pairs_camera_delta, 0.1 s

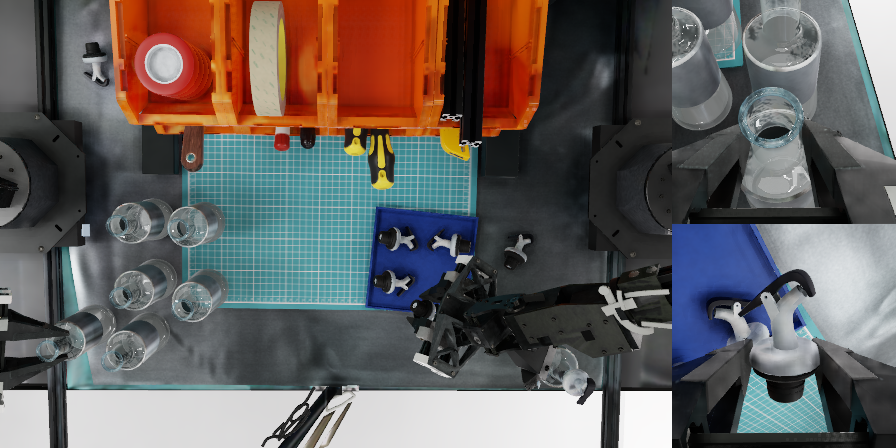R 123 122 789, -38 9 92, -44 86 -27, 31. L -371 163 754, 84 6 54, -12 99 8, 25. Camera 866, 0 7 -100

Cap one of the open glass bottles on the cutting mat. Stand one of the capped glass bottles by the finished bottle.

R: position x=+0 y=+0 z=+0 grip=-11 | L: position x=+0 y=+1 z=-1 rotation rx=-0.1 ry=+0.0 rz=+0.0 grip=-13
